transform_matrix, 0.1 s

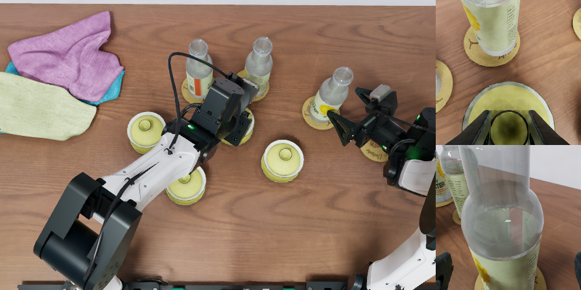R 412 -258 105, 75 63 -22, 64 -77 -5, 90. L 390 -11 107, 57 -38 -73, -56 -83 0, 27. Camera 23 45 913, 34 -2 -94, 0 -100 2
right matrix: 0.200 0.636 0.745 0.412 0.101 -0.770 0.630 -0.258 0.975 -0.051 -0.218 0.105; gripper: 0.090
left matrix: 0.606 -0.557 0.568 0.390 -0.404 -0.831 -0.383 -0.011 0.685 0.003 -0.728 0.107; gripper: 0.027

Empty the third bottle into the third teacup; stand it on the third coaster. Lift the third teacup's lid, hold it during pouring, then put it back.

right matrix: 0.170 0.651 0.740 0.394 0.121 -0.759 0.640 -0.265 0.978 -0.020 -0.208 0.116; gripper: 0.091
left matrix: 0.612 -0.557 0.562 0.389 -0.408 -0.831 -0.378 -0.009 0.677 0.002 -0.736 0.099; gripper: 0.015
